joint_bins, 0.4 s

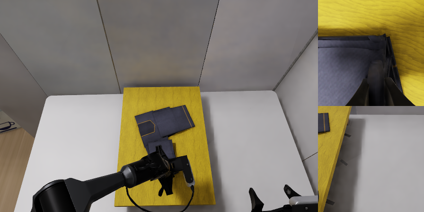R joints 6 -1 -27 -4 60 4, 113 -306 267, 88 5 -47, 5 -100 -1, 100. L joints -59 104 -68 8 42 15, 220 -21 121, 21 -19 -96, -96 -20 -17, 13. Camera -12 15 941, 53 -1 -85, -2 -100 0

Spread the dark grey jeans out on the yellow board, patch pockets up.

128 128 128 128 128 128 255 159 115 142 87 133 239 0
